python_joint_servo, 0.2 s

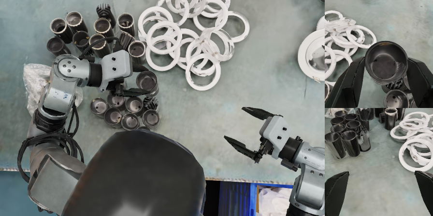R joints -18 -45 -9 -13 24 22 81, 240 -122 154, 17 89 -41, 98 -21 -4, 75. L joints -21 42 18 -42 -12 66 -75, 246 112 175, 38 -78 -50, -90 -45 1, 46. Camera 95 4 734, 19 8 -98, 39 -92 0
right.servo_j([-0.313, -0.786, -0.150, -0.229, 0.411, 0.377, 1.410])
right.gripper.move(0.075)
left.servo_j([-0.370, 0.731, 0.319, -0.727, -0.210, 1.149, -1.307])
left.gripper.move(0.046)

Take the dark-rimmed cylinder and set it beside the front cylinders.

right.servo_j([-0.429, -0.768, 0.048, -0.146, 0.421, 0.268, 1.399])
right.gripper.move(0.074)
left.servo_j([-0.461, 0.762, 0.155, -0.712, -0.283, 1.142, -1.231])
left.gripper.move(0.030)
